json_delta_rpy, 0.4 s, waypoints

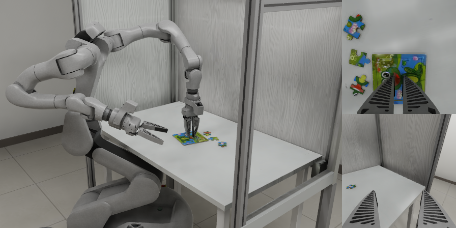R 361 -270 187, 94 -2 -34, -2 -100 1, 119. L 460 138 23, -1 2 -100, -87 -50 0, 21. Camera 548 -1704 814, -10 93 -34, 99 11 0

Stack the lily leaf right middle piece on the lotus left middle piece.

{"left": {"position": {"x": -0.2, "y": -0.3, "z": -7.8}, "rotation": {"roll": -0.1, "pitch": 0.0, "yaw": 0.0}}}
